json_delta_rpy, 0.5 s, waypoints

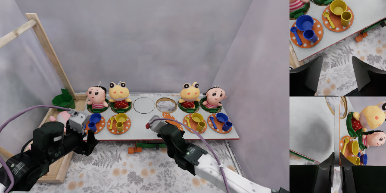R 319 -190 202, 91 -4 -40, 31 -56 77, 8. L 233 187 258, 77 -39 -50, -45 -89 1, 64. Camera -68 -24 810, 70 -3 -71, -1 -100 3

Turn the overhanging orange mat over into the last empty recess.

{"right": {"position": {"x": 43.6, "y": 20.1, "z": 19.4}, "rotation": {"roll": 39.0, "pitch": 7.1, "yaw": -18.6}, "grip": 0.00}, "left": {"position": {"x": -0.1, "y": 0.0, "z": -0.1}}}
